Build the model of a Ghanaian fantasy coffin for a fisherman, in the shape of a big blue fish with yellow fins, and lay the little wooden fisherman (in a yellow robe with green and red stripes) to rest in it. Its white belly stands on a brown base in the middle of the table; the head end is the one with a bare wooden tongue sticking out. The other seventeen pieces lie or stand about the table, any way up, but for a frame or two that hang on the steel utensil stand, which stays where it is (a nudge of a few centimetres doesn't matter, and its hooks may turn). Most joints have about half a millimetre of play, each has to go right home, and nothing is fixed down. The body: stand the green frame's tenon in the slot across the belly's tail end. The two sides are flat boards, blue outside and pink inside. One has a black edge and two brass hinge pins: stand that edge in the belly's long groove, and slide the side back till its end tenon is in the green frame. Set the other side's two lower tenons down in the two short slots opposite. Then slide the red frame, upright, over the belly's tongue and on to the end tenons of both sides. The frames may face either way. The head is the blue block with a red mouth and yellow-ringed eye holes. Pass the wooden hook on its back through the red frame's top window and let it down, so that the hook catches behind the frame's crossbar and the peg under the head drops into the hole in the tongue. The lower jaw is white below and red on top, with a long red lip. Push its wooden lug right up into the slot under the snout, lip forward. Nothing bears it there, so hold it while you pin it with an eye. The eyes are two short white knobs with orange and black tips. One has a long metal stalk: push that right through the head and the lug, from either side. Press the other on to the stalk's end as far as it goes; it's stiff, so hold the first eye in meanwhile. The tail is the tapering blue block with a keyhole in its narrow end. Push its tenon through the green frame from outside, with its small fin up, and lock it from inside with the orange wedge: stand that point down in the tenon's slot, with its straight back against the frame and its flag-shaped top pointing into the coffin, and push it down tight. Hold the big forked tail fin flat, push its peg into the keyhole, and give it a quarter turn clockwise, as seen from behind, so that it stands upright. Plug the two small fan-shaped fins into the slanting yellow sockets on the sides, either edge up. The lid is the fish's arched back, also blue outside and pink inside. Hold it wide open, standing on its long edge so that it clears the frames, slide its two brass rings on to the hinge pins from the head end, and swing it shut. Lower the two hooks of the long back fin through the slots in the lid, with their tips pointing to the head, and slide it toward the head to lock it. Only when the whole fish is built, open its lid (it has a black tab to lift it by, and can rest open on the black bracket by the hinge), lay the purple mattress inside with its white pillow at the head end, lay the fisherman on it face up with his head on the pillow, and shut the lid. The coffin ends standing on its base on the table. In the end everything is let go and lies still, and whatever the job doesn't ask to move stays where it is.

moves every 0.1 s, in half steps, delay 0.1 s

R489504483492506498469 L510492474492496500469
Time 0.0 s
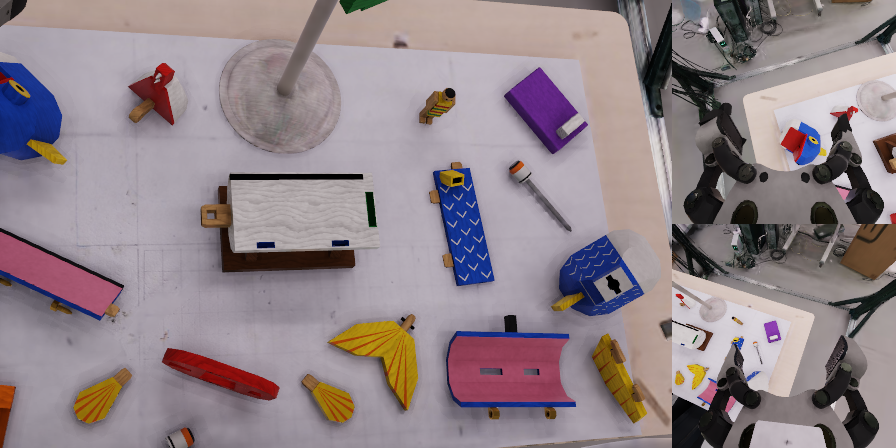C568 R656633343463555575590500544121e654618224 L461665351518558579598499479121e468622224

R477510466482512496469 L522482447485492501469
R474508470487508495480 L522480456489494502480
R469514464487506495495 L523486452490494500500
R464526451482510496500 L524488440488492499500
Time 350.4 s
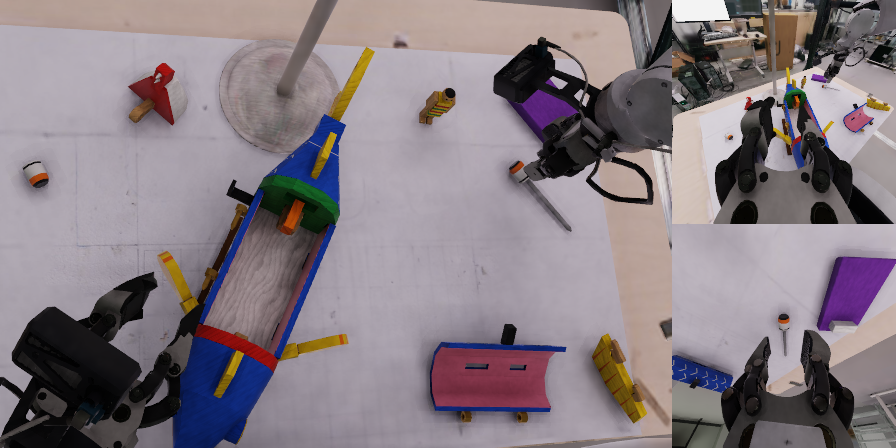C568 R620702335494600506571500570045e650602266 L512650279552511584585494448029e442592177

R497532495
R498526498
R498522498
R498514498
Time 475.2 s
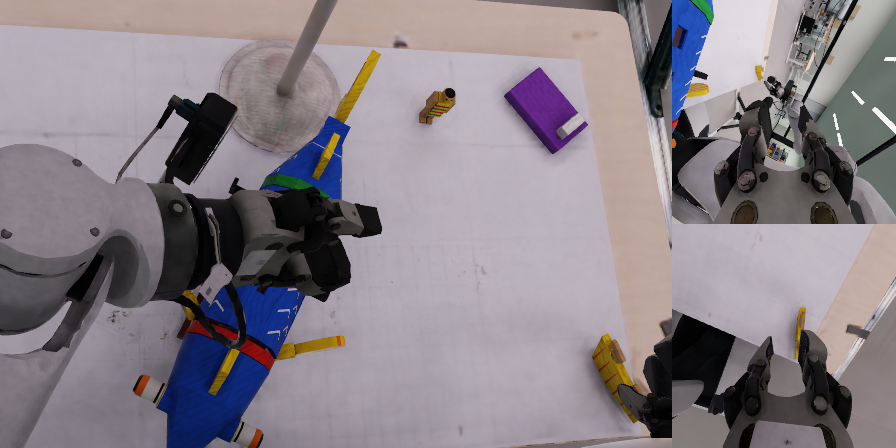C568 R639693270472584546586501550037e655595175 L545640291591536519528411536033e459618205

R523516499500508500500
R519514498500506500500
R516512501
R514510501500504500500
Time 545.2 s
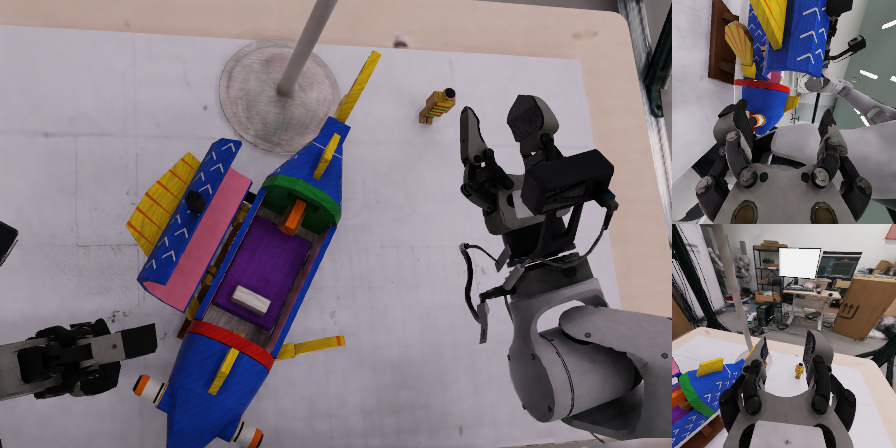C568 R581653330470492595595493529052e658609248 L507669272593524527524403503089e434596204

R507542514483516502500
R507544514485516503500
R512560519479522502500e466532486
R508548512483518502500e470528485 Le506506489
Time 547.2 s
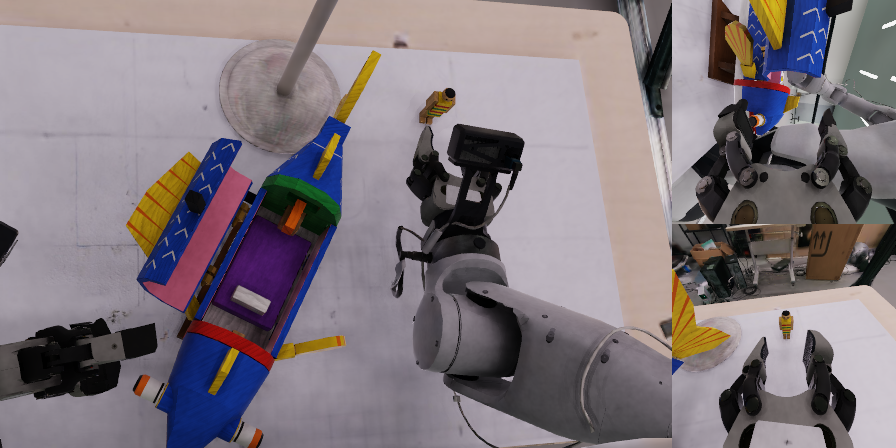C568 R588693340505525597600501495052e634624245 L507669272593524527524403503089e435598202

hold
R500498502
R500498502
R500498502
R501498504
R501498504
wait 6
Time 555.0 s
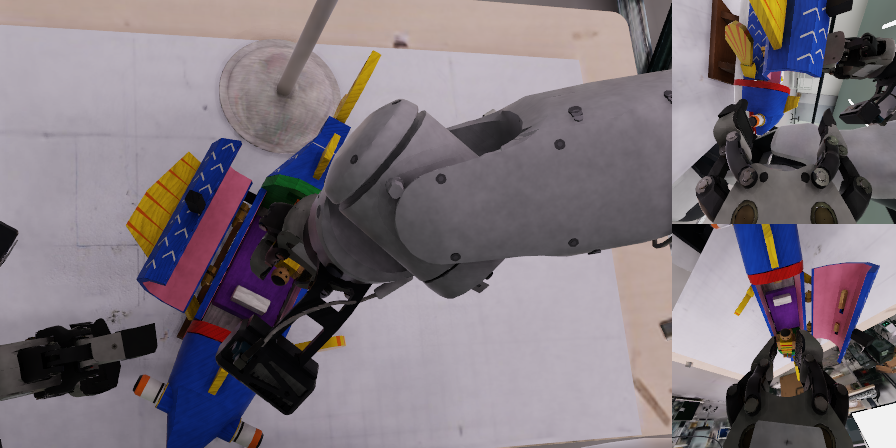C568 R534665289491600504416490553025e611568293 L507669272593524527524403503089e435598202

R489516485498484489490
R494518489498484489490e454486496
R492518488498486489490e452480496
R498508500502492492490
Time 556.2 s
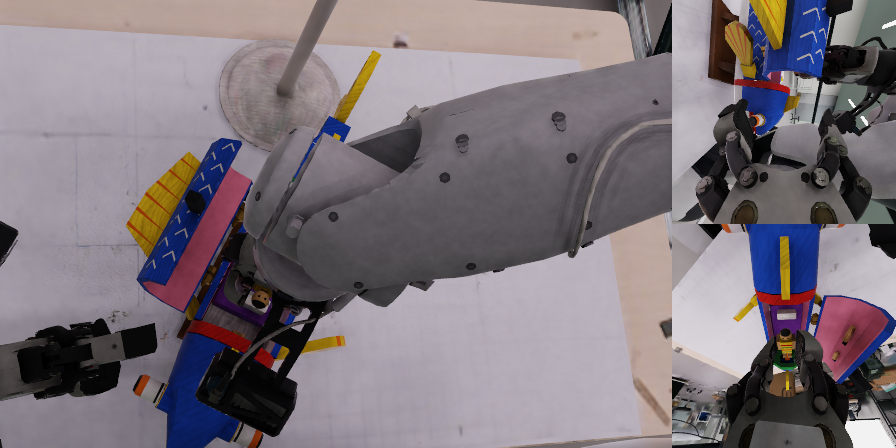C568 R532672285501600501409500541025e597564291 L507669272593524527524403503089e435598202

R501502506500502500490
R500504510498502502490
R501504506
R503502503e496494499
R502514500e490498498
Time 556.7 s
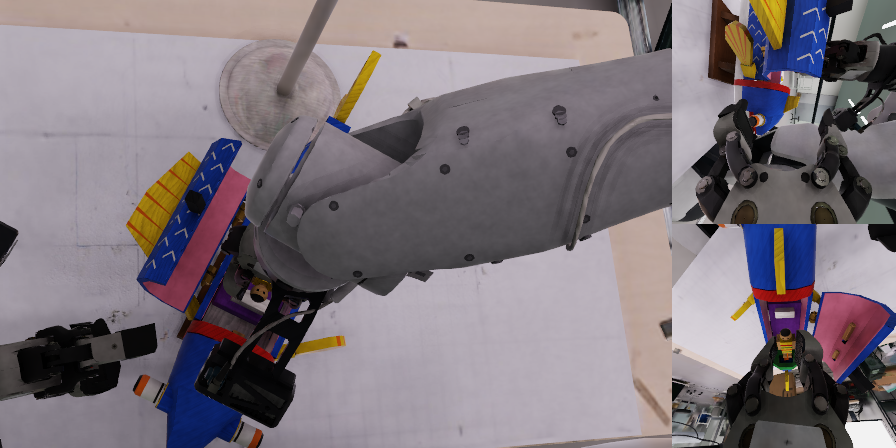C568 R532672287500600500409500542025e597565291 L507669272593524527524403503089e435598202

R502526500
R502534500
R501536496
R501522496
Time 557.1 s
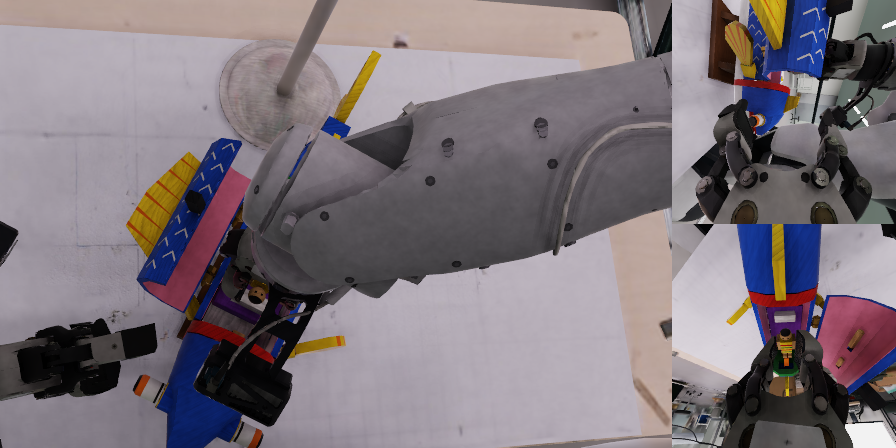C568 R532677287500600500409500542025e595566291 L507669272593524527524403503089e435598202

R502520498
R502520502e489504495
R503522503e487502495
R503512503
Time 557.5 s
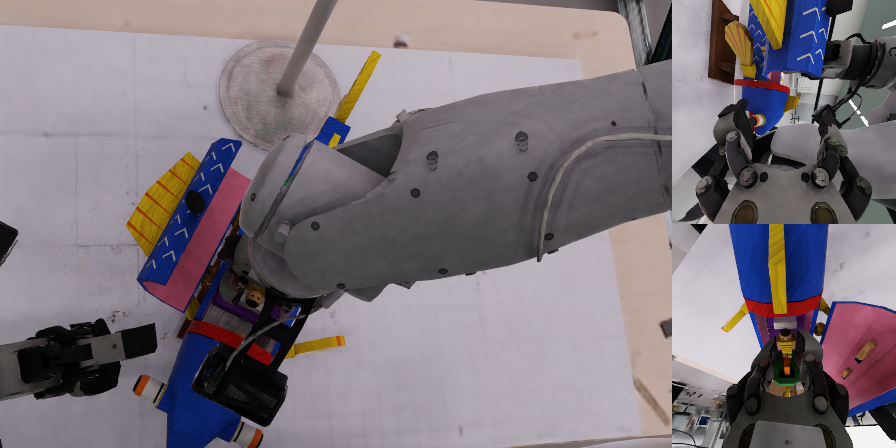C568 R532681287500600500409500542025e594568290 L507669272593524527524403503089e435598202

R503510505
R501512504
R503516505
R503516503
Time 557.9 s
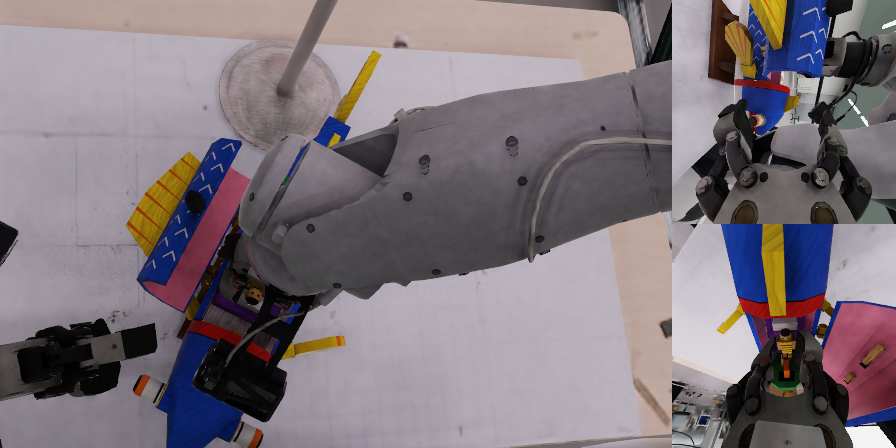C568 R532683288500600500409500542025e593569290 L507669272593524527524403503089e435598202

R504512501
R502506498
R502504498
R502504498
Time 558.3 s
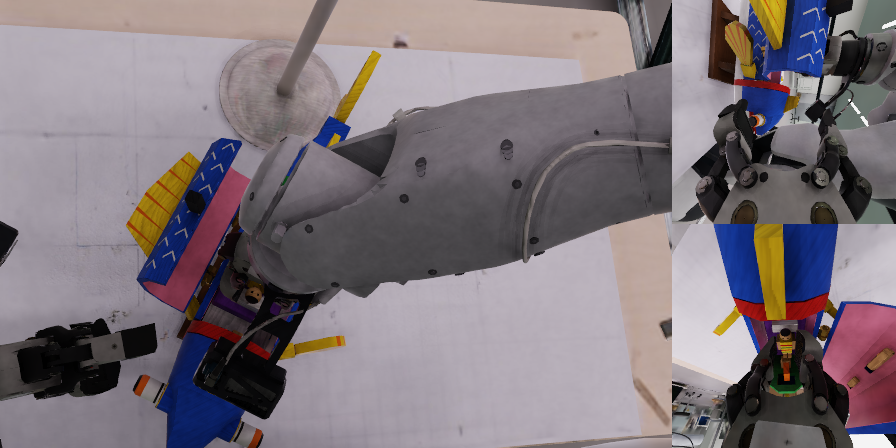C568 R532685289500600500409500542025e593570290 L507669272593524527524403503089e435598202

R502504498
R502504498
R502504498
R502504498
R502504498
R502504498
R502504498
R502504498
R502504498
R502504498
R502504498500500498514
R502504498500500498507
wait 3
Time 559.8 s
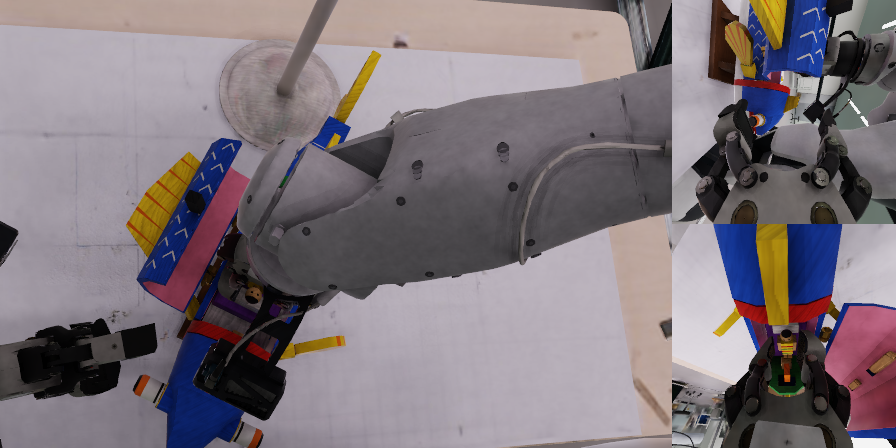C568 R533685289501600500409501542032e593570290 L507669272593524527524403503089e435598202

hold
R500486500
R500472500
R498462502
R500462502
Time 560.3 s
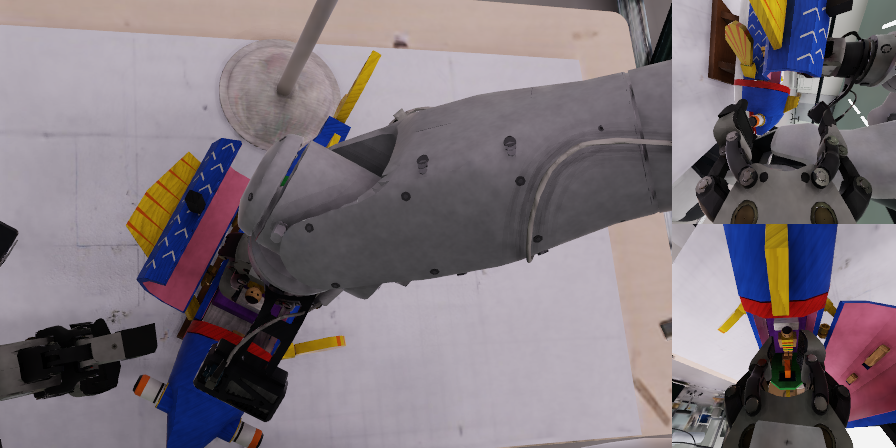C568 R533682288501600500409501542032e593568290 L507669272593524527524403503089e435598202

R500462502
R500462502
R497464503500508502495
R495466505499516504495
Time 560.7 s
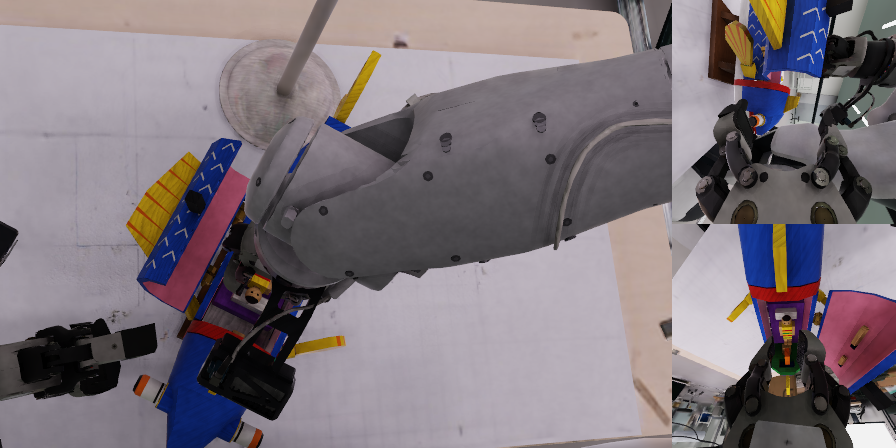C568 R533675288501600500410501543031e595563291 L507669272593524527524403503089e435598202

R492462508499526506500e510470502
R490458510499534506500e512468503
R487458513501536506500
R485458511501536506500
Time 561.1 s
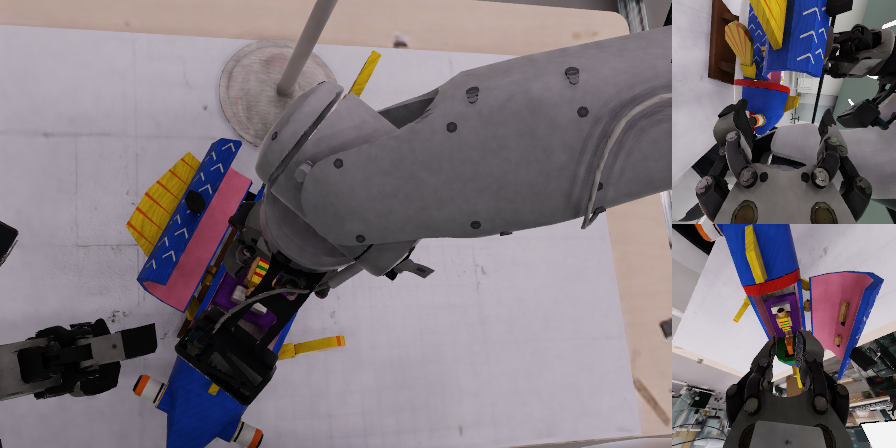C568 R531668289498600499421499561027e596558292 L507669272593524527524403503089e435598202

R485460511499536506500
R483462513498536508500
R482466515498536508500
R483468513498536508500
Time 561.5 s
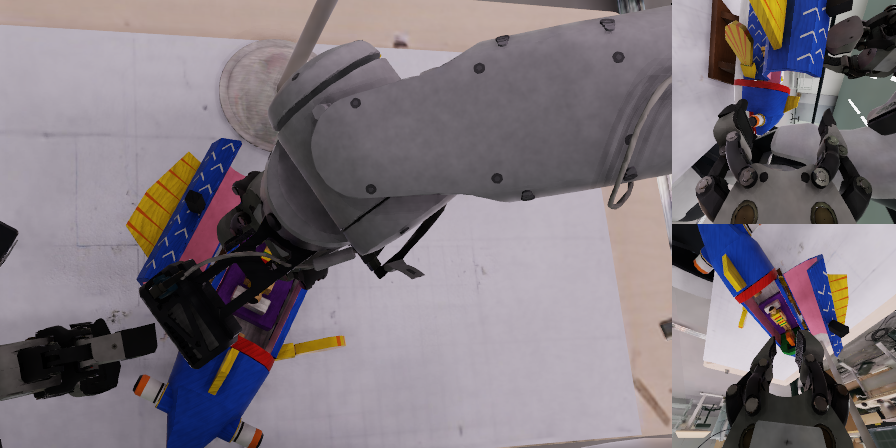C568 R528662291493600499438496578027e599556292 L507669272593524527524403503089e435598202

R483470513499536506500
R485472513499534506500
R481476514498536508500
R482478515498538508500
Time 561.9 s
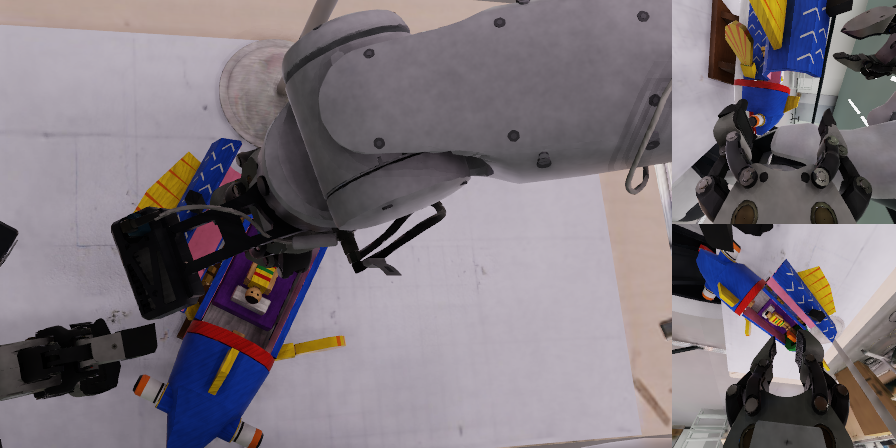C568 R524656293489599501464495593027e600555292 L507669272593524527524403503089e435598202

R483480513499536506500
R483482513497536505500
R481484512496538507500
R481486512498536508500
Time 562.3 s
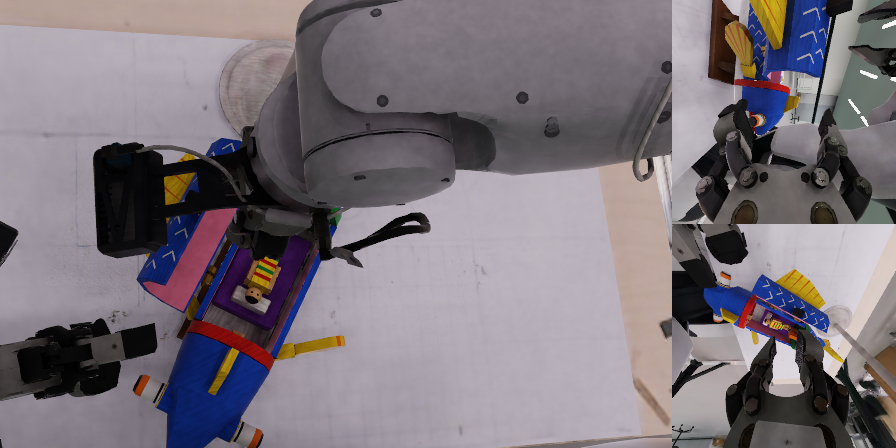C568 R521652296485599503491496600027e601556292 L507669272593524527524403503089e435598202

R490492506499520504500
R490494506499520504500e506516501
R490494508499528506500e506520501
R490494506497522505500
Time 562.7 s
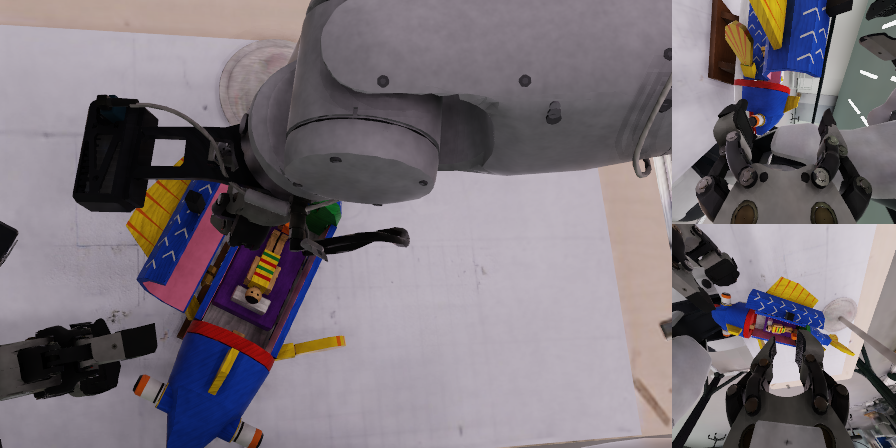C568 R518650298483598506511496599027e602558293 L507669272593524527524403503089e435598202

R490496506497526505500
R488496510499534506500
R489498506499532506500
R489500504497528505500
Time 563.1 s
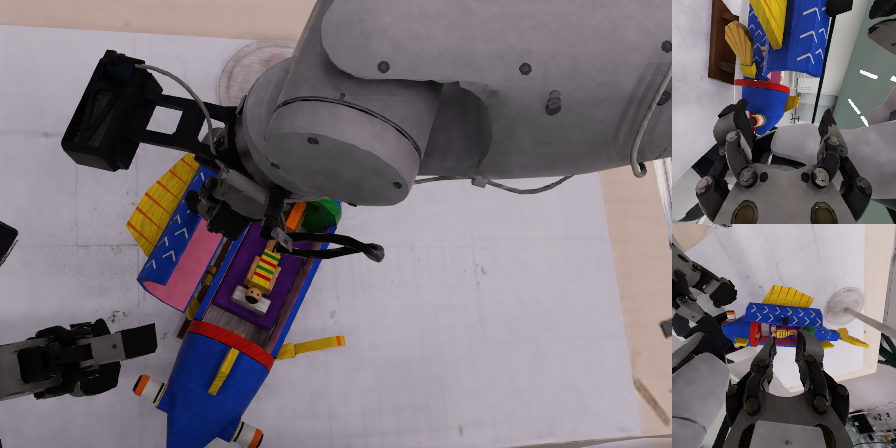C568 R517650299481598509532498595027e602560293 L507669272593524527524403503089e435598202

R492500500497514503500
R496498501
hold
hold
